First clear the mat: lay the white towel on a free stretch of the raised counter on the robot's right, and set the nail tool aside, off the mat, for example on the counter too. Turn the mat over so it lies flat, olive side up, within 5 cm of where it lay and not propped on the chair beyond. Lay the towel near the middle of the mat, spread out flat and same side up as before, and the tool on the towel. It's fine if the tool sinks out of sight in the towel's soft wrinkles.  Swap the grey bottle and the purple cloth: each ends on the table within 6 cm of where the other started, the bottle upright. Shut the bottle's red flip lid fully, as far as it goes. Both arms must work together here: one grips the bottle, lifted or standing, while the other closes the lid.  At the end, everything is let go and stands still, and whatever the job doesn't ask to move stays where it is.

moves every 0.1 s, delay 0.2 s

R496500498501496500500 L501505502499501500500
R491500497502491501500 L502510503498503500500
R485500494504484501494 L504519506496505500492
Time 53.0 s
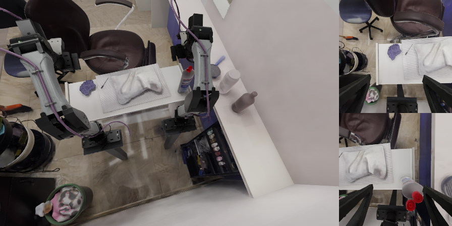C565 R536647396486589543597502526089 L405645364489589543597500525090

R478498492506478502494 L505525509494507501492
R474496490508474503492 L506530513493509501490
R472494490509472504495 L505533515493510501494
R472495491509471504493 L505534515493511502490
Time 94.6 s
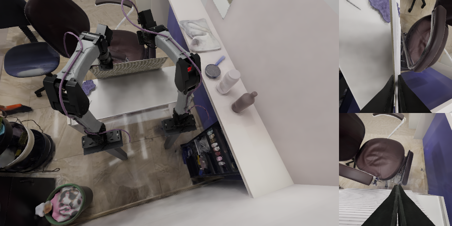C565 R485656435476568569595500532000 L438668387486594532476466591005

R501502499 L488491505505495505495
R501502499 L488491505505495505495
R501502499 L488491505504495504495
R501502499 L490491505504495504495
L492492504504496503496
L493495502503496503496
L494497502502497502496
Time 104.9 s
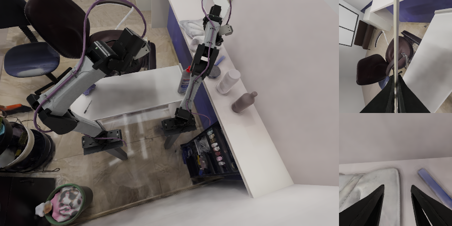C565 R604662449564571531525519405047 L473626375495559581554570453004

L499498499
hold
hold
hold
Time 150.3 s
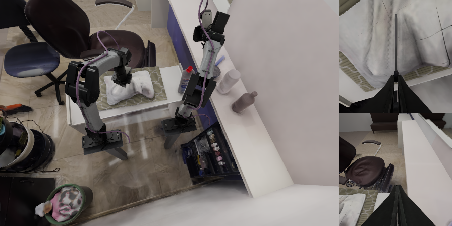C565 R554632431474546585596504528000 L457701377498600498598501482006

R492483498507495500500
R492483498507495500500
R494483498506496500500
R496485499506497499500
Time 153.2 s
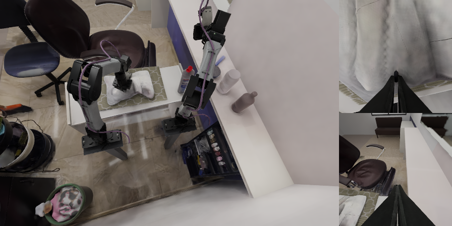C565 R552627431470540587595502532000 L456713376498600497598501481007

L496506498
L495506497
L495505497
L496490497
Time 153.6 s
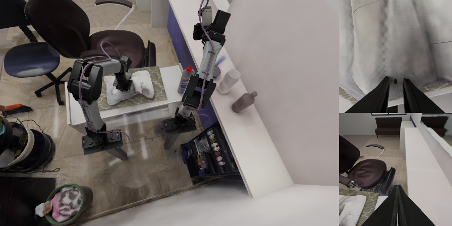C565 R552627431470540587595502532000 L456714377499600498598501480021

L496475498
L505457503502502498500
L513441510506503495500
L525450520511506491509
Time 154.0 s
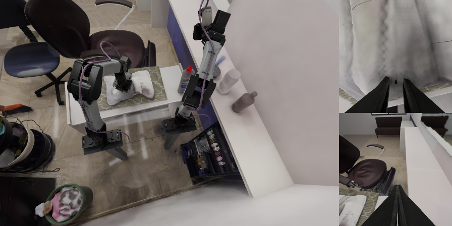C565 R552627431470540586595502532000 L456713376499600497598500481021

L534467524514508488509
L532486516510508489505
L537493520512509487506
L540495526515509485506
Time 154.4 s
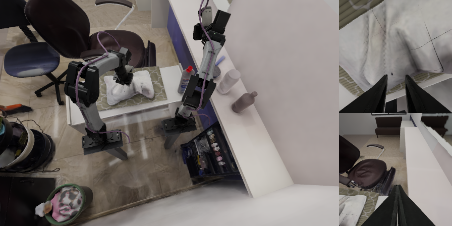C565 R552627431470540586595502532000 L461702382505600506597496477030

L535497522514508487500
L539497523515509486506
L544496525516510484506
L537494521514509487500
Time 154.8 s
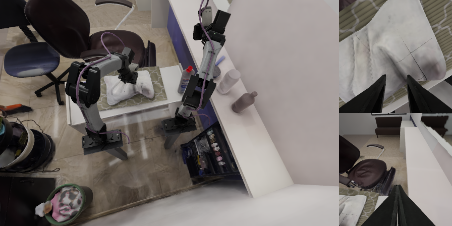C565 R552627431470540586595502532000 L470702387517597515594488469037

L541493521515510486506
L544493521516511485506
L549492521518513482508
L553489520520515481506
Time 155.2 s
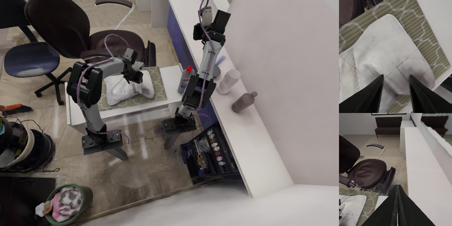C565 R552627431470540586595502532000 L479702392529592525590482460045

L553485518521516481509
L554481516522516480506
L553478513523517480508
L552477510523517480505
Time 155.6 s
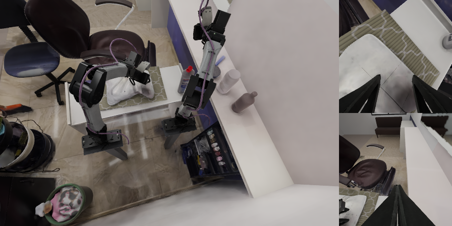C565 R552627431470540586595502532000 L491703395546583533581476447056

L550475506523517480508
L549472503524518480506
L547470498524518480509
L546468495525518481506
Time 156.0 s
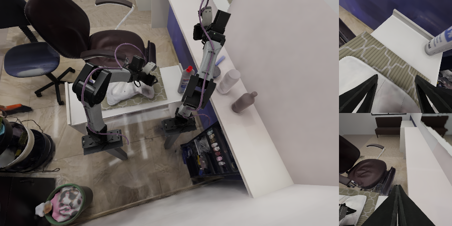C565 R552627431470540586595502532000 L504701396563568537569474432065

L543468491525518481508
L541467488525519481506
L538466484525519481508
L535465480525519481506
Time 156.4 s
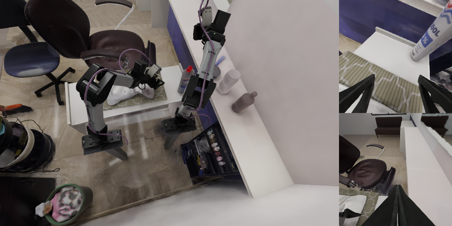C565 R552627431470540586595502532000 L515698393577552537554478419076

L533466479525518482508
L530468480523516483506
L527471483520514485500
L520474487516511488500
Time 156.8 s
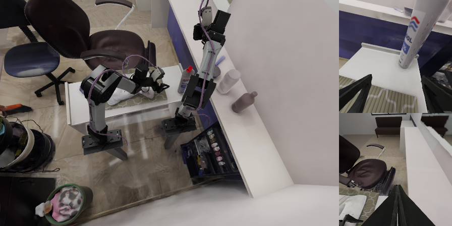C565 R552627431470540586595502532000 L523695387588535532538486409087

L517480492513508491500
L515485495510506493500
L515490496508505494500
L516491497507504495500
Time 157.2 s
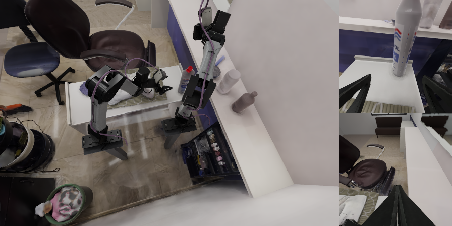C565 R552627431470540586595502532000 L528692385593524528530493405088

L516488499507504494500
L517485500508504494500
L516483502508503494500
L514482502508503494500
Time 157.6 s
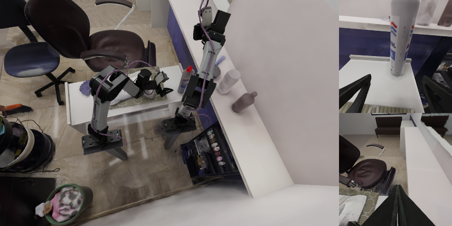C565 R552627431470540586595502532000 L530695383594524526528494404088

L511482501507502495500
L509482502507502495500
L509482502506502495500
L509482502506502495500
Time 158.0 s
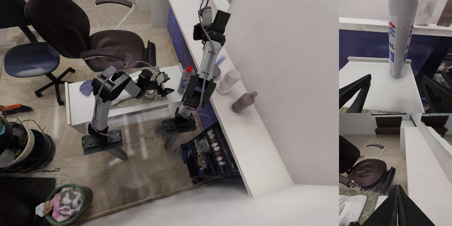C565 R552627431470540586595502532000 L531695383594523525527495404088

L509482502506502495500
L507485501505502496500
L505491499503501497500
L502497499
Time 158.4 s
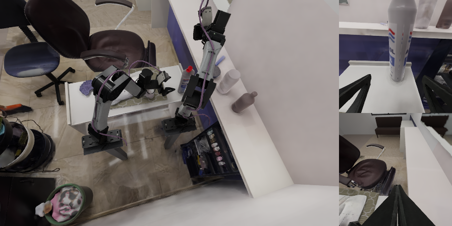C565 R552627431470540586595502532000 L532693384595520525526496404088

hold
hold
hold
hold
